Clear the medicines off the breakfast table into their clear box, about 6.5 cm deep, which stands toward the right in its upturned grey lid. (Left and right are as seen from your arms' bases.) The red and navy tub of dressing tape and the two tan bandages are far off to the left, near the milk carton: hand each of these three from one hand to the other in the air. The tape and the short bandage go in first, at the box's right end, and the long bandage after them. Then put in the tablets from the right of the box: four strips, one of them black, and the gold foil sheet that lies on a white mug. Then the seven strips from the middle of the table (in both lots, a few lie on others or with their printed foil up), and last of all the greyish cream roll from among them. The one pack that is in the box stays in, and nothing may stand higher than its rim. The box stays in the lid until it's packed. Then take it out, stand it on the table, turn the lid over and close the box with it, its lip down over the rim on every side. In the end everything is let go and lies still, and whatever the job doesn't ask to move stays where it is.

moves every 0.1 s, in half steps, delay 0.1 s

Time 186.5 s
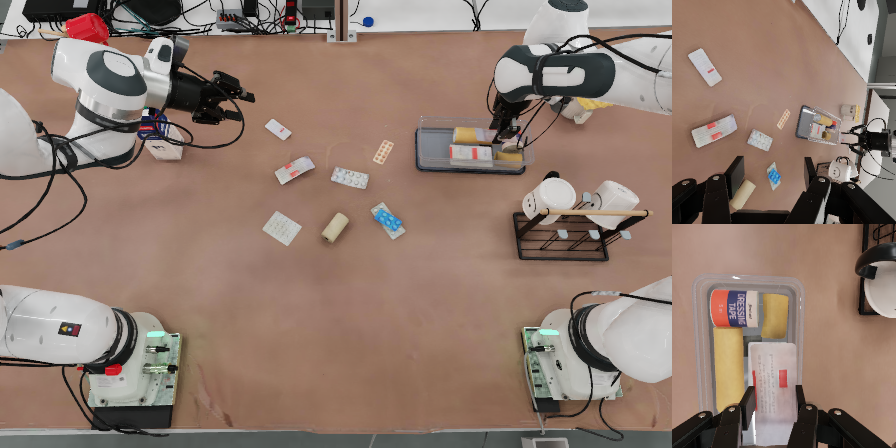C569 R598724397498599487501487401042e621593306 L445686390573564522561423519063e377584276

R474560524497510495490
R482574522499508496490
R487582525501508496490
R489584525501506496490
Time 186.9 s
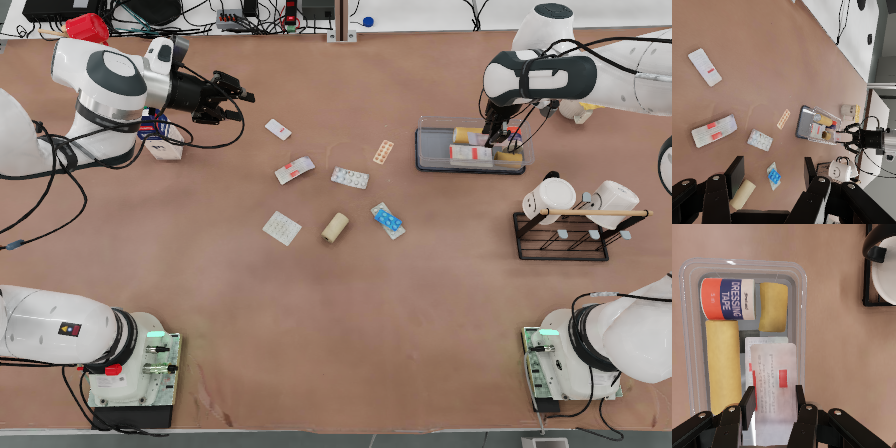C569 R594730397498599485499485401042e617596310 L445686390573564522561423519063e377584276

R490580522501506496490
R490560522
R490552522
R491546524
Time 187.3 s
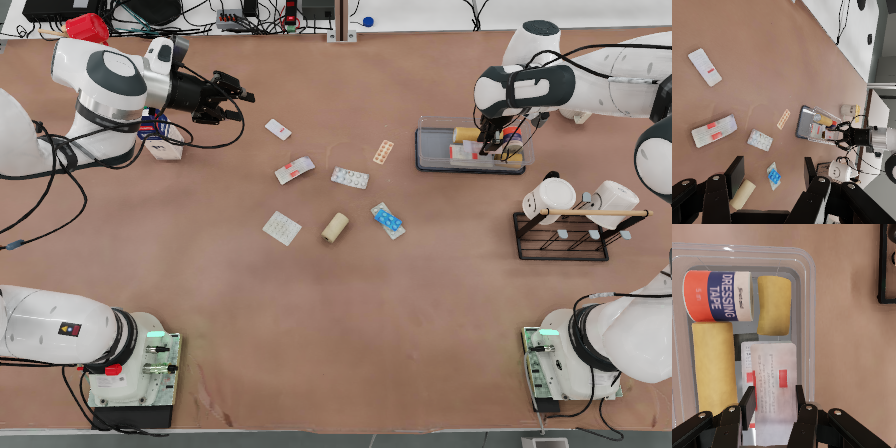C569 R594739397499599485497485401042e614599314 L445686391573564522561423519063e377584276

R490544522
R492540522
R492538522
R494538522
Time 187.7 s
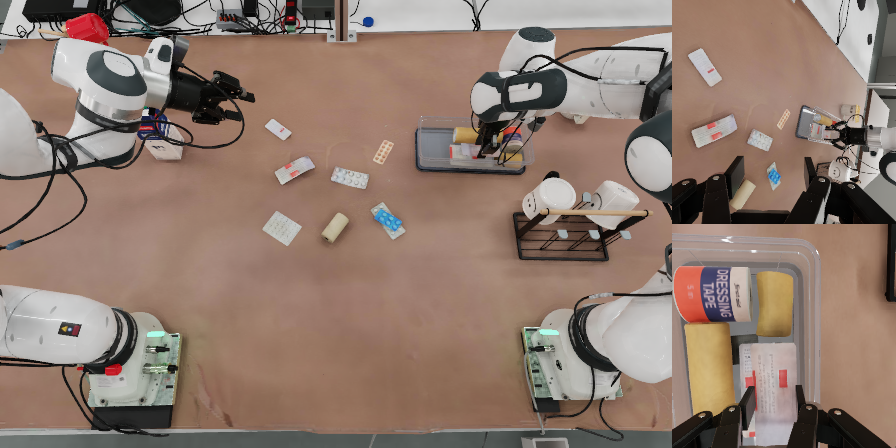C569 R594743397500599485496485401042e613601316 L445686391573564522561423519063e377584276

R494536520
R496538519
R496536519
R496532519
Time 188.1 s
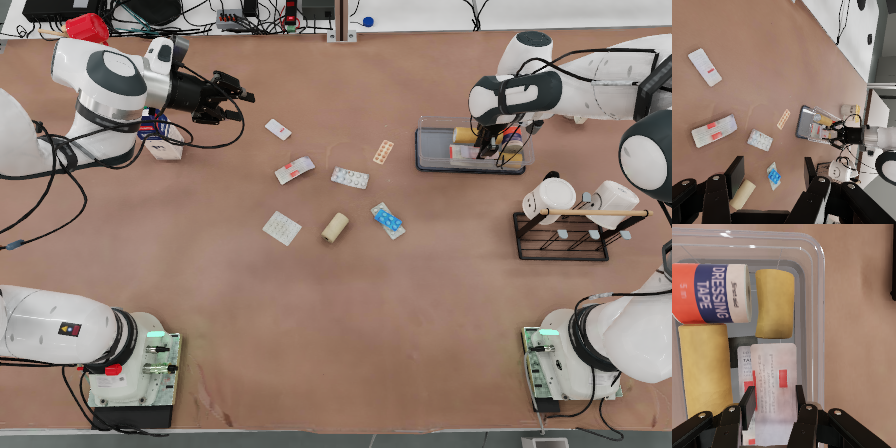C569 R594746397500599485496485401042e612602317 L445686391573564522561423519063e377584276

R494526520
R494522520
R492518520
R492518520
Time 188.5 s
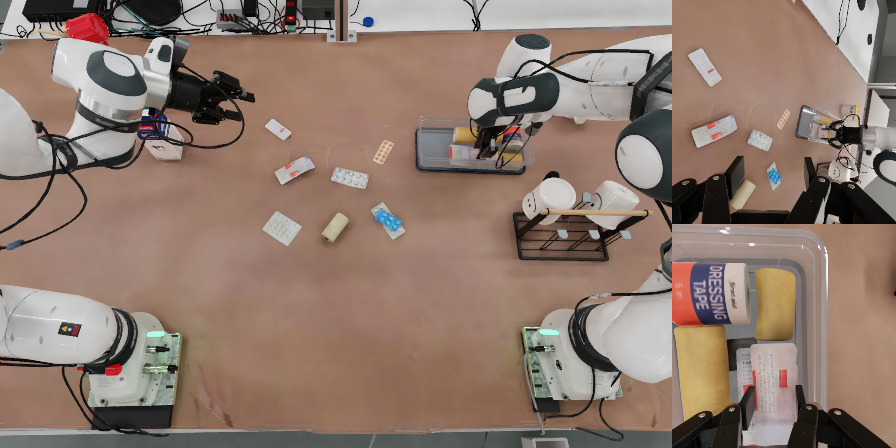C569 R594747397500599485496485401042e612602318 L445686391573564522561423519063e377584276

R493518518
R497514513
R500508508
R499502504
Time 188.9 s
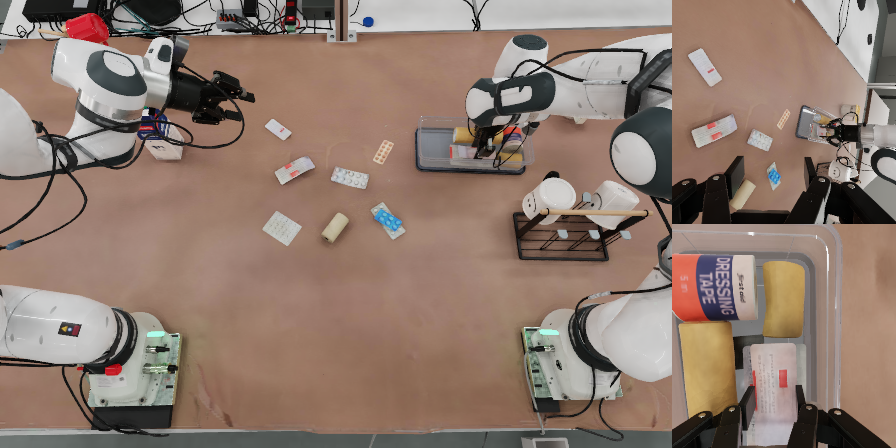C569 R594749399500599486496486401042e612604320 L445686391573564522561423519063e377584276

hold
R500494498
R499494496
R501494496
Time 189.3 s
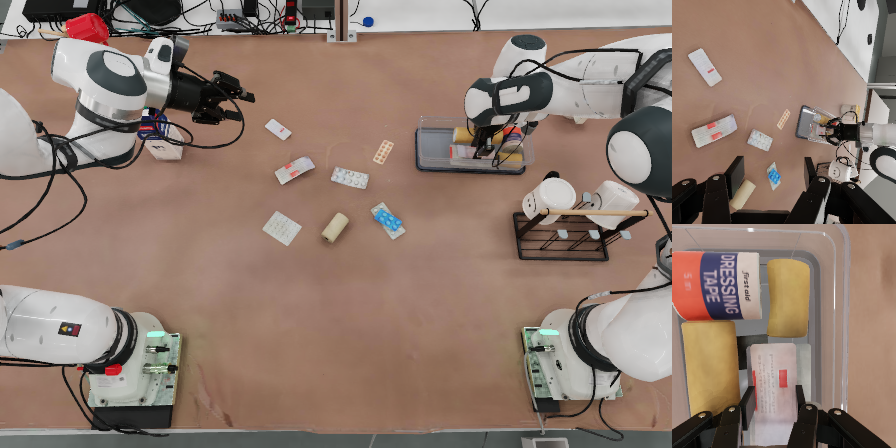C569 R593750400500599486496486401042e611605321 L445686391573564522561423519063e377584276

R501494496
R501494496
R501494496
R501494496
R501494496
R501496496
R501496494
R501498494
R503500493
R503500493
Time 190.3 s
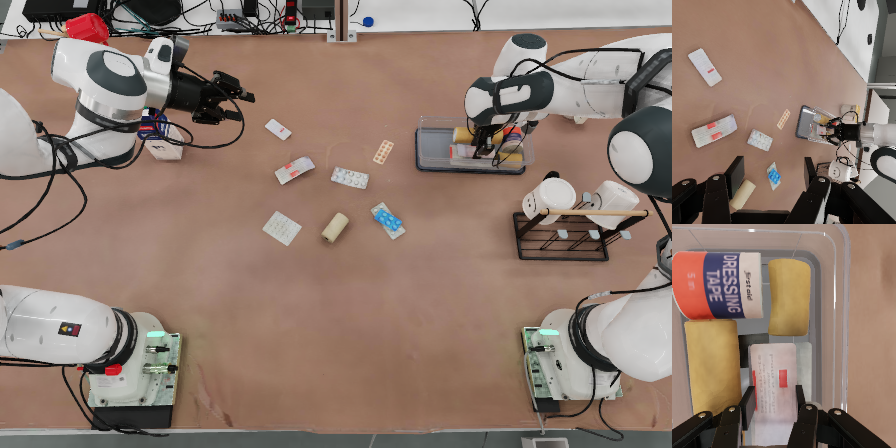C569 R593749401500599486496486401042e611605321 L445686391573564522561423519063e377584276

R503500493
R501500494
R501500496
hold
hold
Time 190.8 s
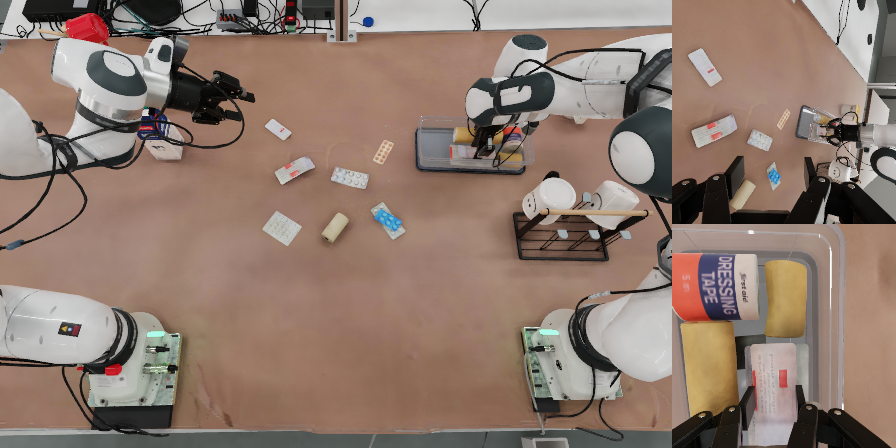C569 R594749400500599486496486401042e612604321 L445686391573564522561423519063e377584276

hold
hold
R500500500500500500514
R500500500500500500509
R500500500500500500509
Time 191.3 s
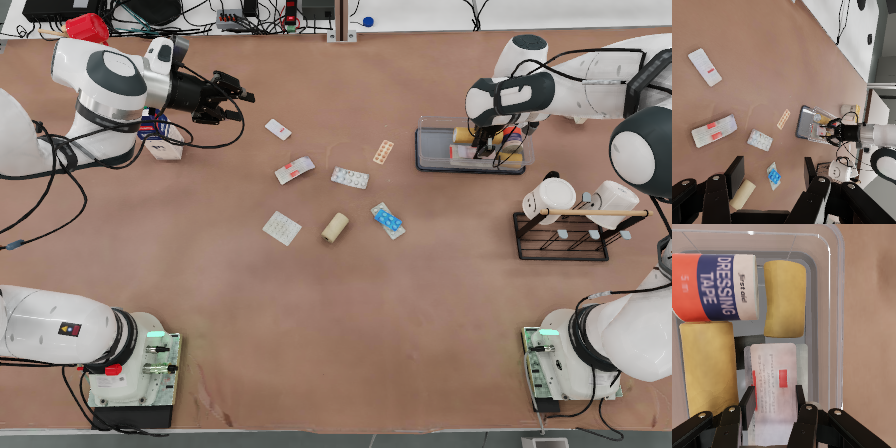C569 R594749400500599486496486401042e612604321 L445686391573564522561423519063e377584276

hold
hold
hold
hold
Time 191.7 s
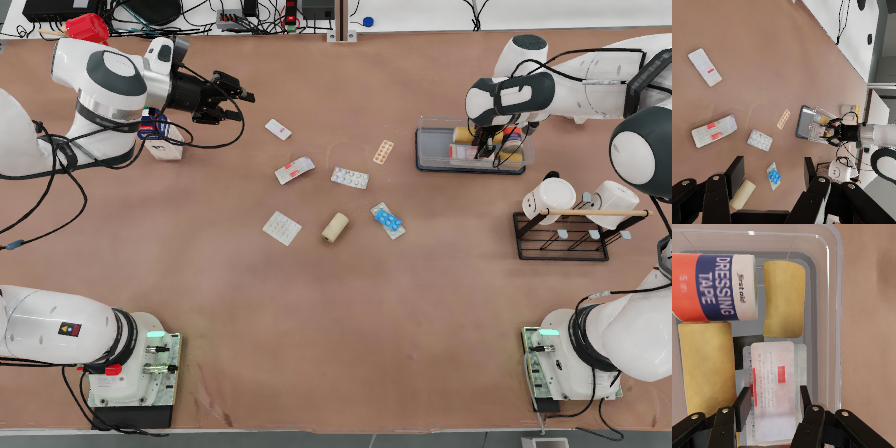C569 R594749400500599486496486401051e612604320 L445686391573564522561423519063e377584276

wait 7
R496464503
R493426506
R516400501500504500500
R540388498500506498500
R572412493501510496500
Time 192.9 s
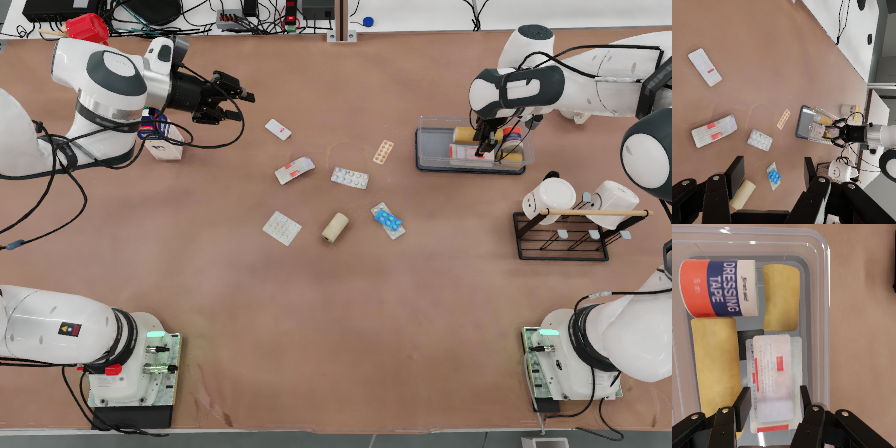C569 R593741400498599486494486401051e614601317 L445686391573564522561423519063e377584276

R595440487503514493500
R606466480503516493500
R582486481501510494500
R581488485501510494500
